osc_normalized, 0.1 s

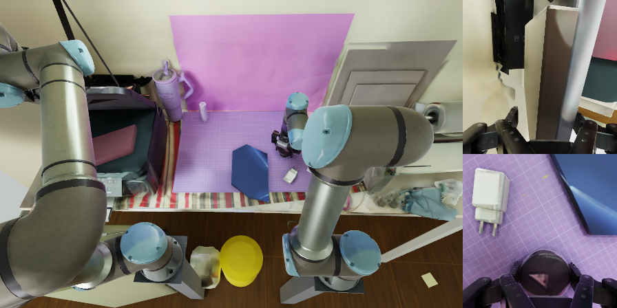R 472 -161 13, 0 0 -100, 47 88 0, 67. L 394 664 440, 37 33 -87, -90 -11 -42, 74. Camera -192 32 974, 55 4 -83, 5 -100 -2

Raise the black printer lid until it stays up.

[0.002, 0.000, 0.004, 0.001, -0.006, 0.001, -0.88, -0.021, -0.007, 0.000, 0.000, 0.000, 0.000, -0.68]
